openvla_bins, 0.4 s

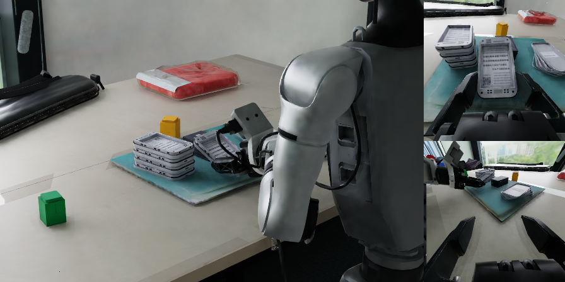R 236 1 1403, -97 23 3, -5 -32 95, 82. L 31 31 1332, -58 7 81, 76 -31 57, 60. Camera 550, 0 -93 -37

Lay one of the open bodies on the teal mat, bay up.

128 128 128 128 128 128 255 150 131 129 106 132 123 151
